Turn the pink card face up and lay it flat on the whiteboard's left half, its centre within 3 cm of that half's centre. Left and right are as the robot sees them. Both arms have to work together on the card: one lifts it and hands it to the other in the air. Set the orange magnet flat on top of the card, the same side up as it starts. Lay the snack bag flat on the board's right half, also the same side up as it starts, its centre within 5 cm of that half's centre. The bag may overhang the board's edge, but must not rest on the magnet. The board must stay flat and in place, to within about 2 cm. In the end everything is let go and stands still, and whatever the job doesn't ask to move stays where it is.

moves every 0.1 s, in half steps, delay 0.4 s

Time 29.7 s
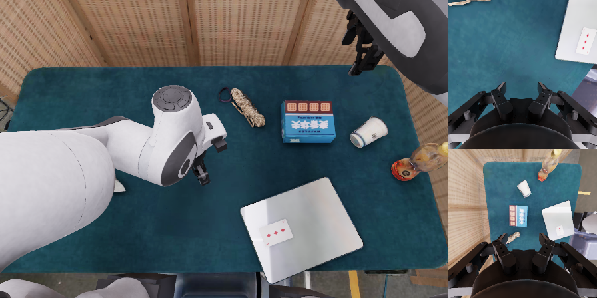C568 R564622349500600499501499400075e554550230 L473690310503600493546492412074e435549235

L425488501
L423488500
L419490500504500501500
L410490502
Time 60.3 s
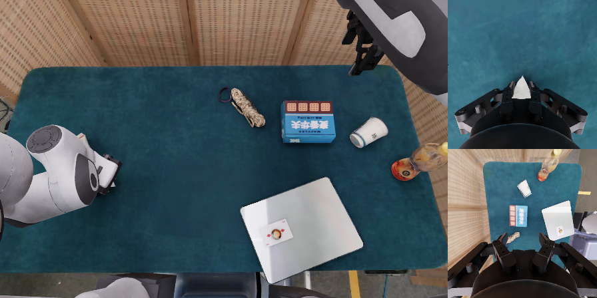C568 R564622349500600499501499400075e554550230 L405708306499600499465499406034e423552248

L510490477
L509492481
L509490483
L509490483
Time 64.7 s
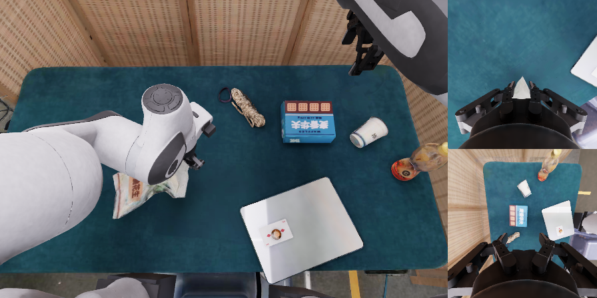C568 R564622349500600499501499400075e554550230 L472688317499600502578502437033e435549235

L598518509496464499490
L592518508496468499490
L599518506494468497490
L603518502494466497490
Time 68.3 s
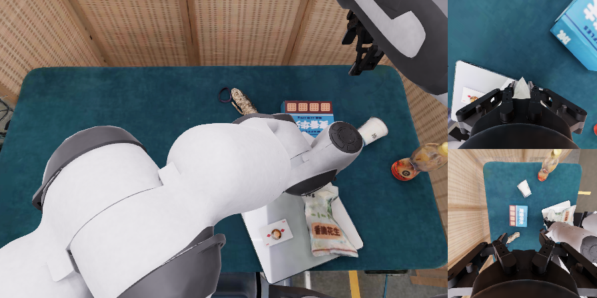C568 R564622349500600499501499400075e554550230 L552707305498600502577501564032e473572258

L522532500495500493490
L522528500495500493490
L523526498495500493490
L521526498495500493490
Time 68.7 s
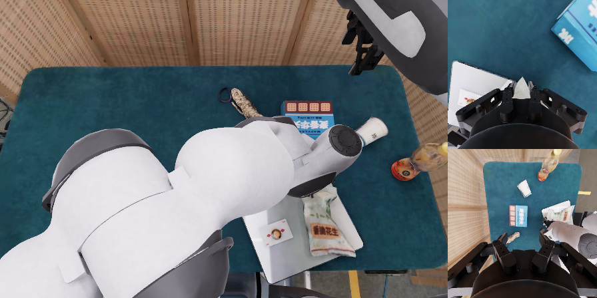C568 R564622349500600499501499400075e554550230 L552709305497600502577501564032e475573257

L521526498495500495490
L521526498495500495490
L521526498495500495490
L521526498495500495490
L519528497495500495490
L519526497497502495490
L514520499
L511512498
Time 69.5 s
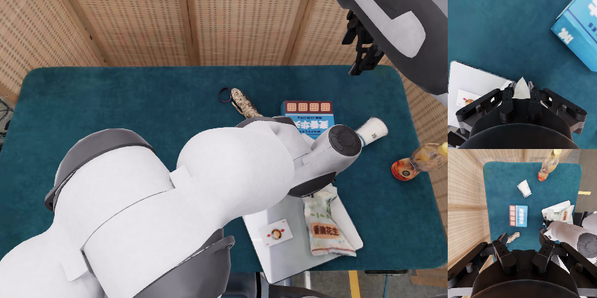C568 R564622349500600499501499400075e554550230 L553710305498600502576501565032e475574258

L508506499
L508504499
L508504499
L506504499
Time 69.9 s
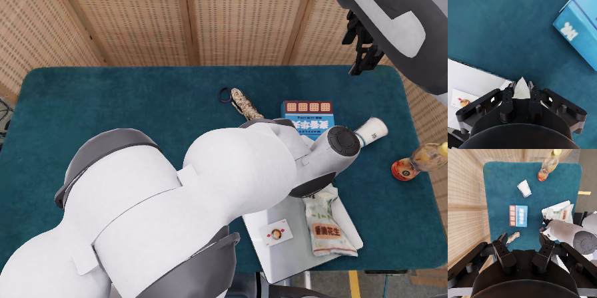C568 R564622349500600499501499400075e554550230 L554712305499600501576501565032e476575259

L506504499
L507506497
L507506497
L507506497
L506506499
L504506499
L504504499
L504504499
L504504499
L504504499
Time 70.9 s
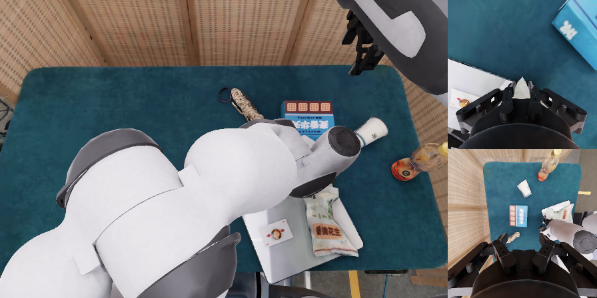C568 R564622349500600499501499400075e554550230 L554712305499600501576500565031e477575259

L504504499
L504504499
hold
hold
hold
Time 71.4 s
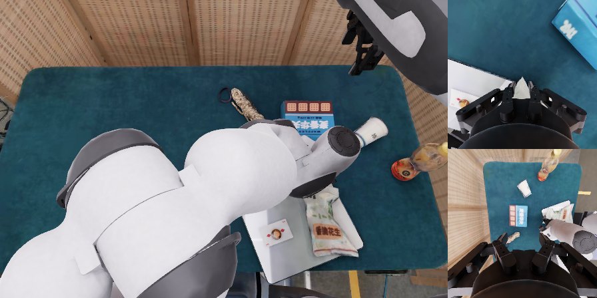C568 R564622349500600499501499400075e554550230 L555712305499600500577500564031e477576259

hold
L500500500500500500540
L500500500500500500540
L500500500500500500540
L500500500500500500540
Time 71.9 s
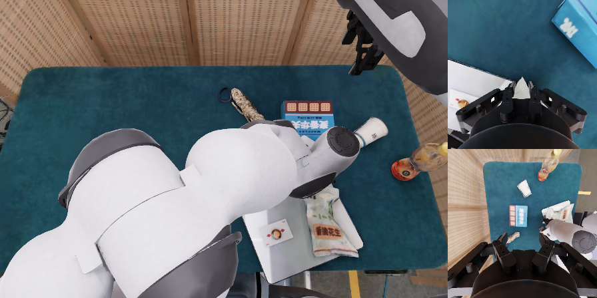C568 R564622349500600499501499400075e554550230 L555713305500600500577500564031e477576259

L500500500500500500537
L498500500500500500528
L498500500500500500519
L498500500500500500511
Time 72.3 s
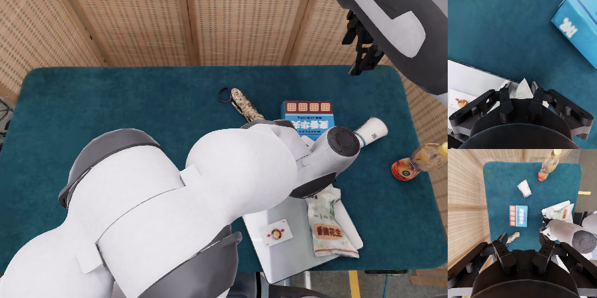C568 R564622349500600499501499400075e554550230 L555713305500600500577500564057e477576259

hold
hold
hold
hold
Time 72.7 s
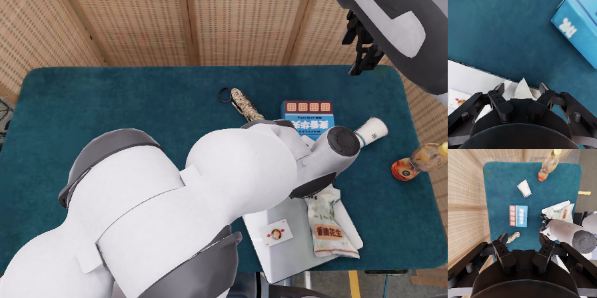C568 R564622349500600499501499400075e554550230 L555713305500600500577500564084e477576259

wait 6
L498458500
L498416500
L482378499
L460352497
L420360494
L384378489
L371408485
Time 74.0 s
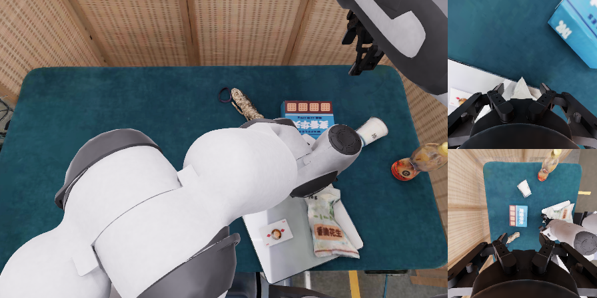C568 R564622349500600499501499400075e554550230 L556707306501600501577499564084e474573257

L371428481
L386442477
L417458475
L431462475
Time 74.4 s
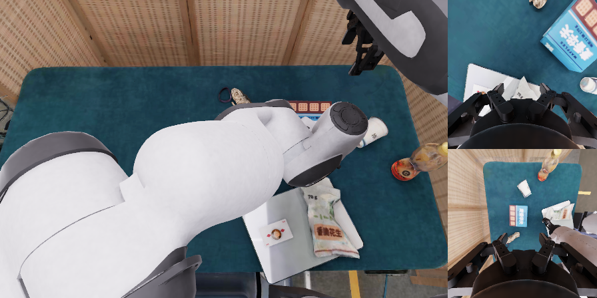C568 R564622349500600499501499400075e554550230 L547689309502600502577498564084e465563251

L441468479
L444470482
L448472485
L452472485
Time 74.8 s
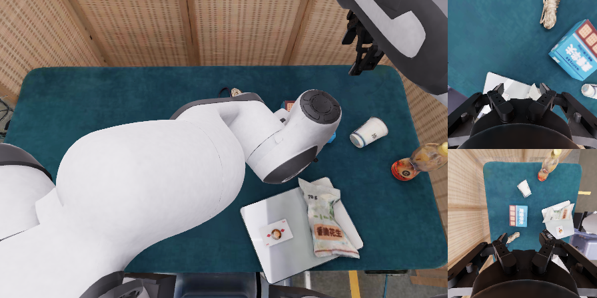C568 R564622349500600499501499400075e554550230 L535683308501600501577498564084e456556246

L458474486
L462476487
L464478487
L464480487
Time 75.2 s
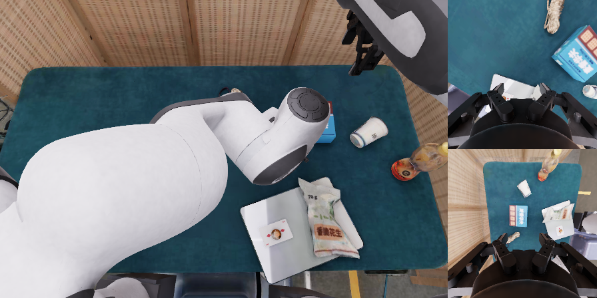C568 R564622349500600499501499400075e554550230 L530680308501600501577498564084e452554243

L463480489
L470484488
L474486489
L477488490
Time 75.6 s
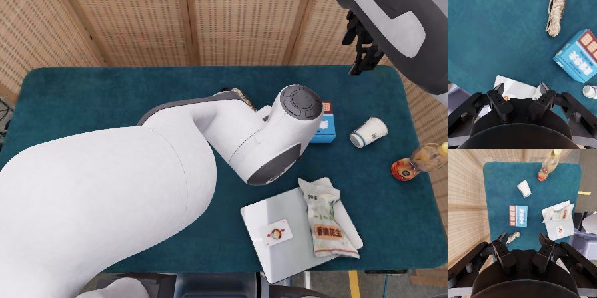C568 R564622349500600499501499400075e554550230 L527678307501600501577498564084e450553242

L479490490
L481490491
L485490491
L489492494
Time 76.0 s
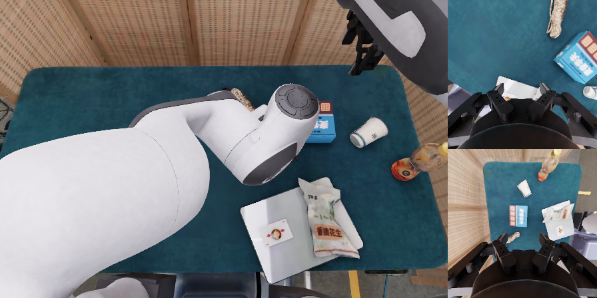C568 R564622349500600499501499400075e554550230 L525678307501600501577498564084e448552240

L494494497
L496498497
hold
hold
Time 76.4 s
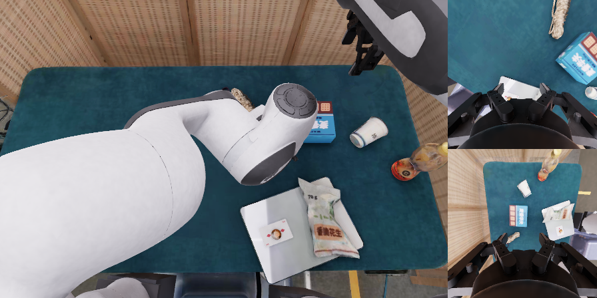C568 R564622349500600499501499400075e554550230 L523676306500600500577500564084e447552240

hold
hold
hold
hold
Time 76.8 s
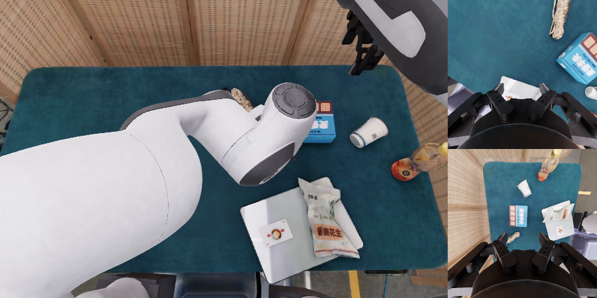C568 R564622349500600499501499400075e554550230 L523676306500600500577500564084e447552239

hold
hold
hold
hold
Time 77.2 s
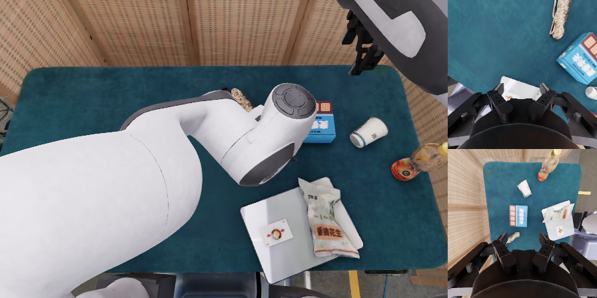C568 R564622349500600499501499400075e554550230 L523676306500600500577500564084e447552239

hold
hold
hold
hold
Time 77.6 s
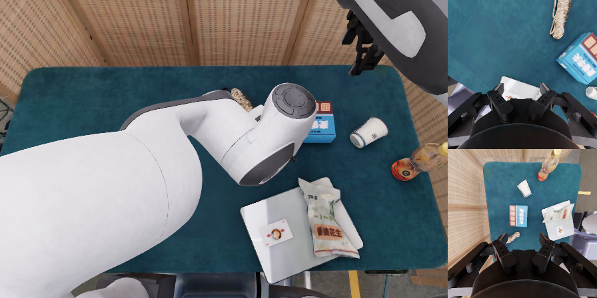C568 R564622349500600499501499400075e554550230 L523676306500600500577500564084e447552239

done
